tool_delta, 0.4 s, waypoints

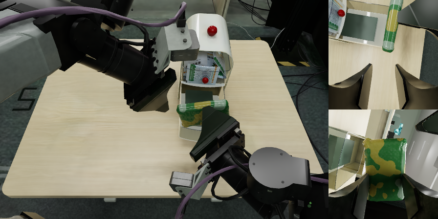R 97 396 268, -56 19 81, -28 -96 4, 53. L 4 353 292, 75 65 13, 12 6 -99, 38. Camera 563, 1 80 60, 100 -1 0

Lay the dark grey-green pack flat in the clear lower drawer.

R505496499501503497495 L506505500496504501499
